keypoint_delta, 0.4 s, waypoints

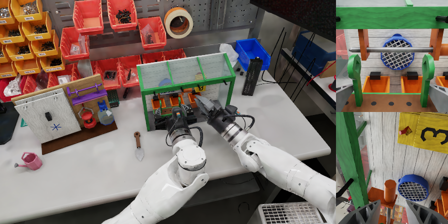R 86 615 638, -65 -27 71, -3 94 33, 26. L -12 627 609, -19 18 97, 98 0 19, 77. Camera 774, -3 73 69, 100 3 0

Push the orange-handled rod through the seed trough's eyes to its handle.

R503498502501502501498494497 L510502509457489494537490508
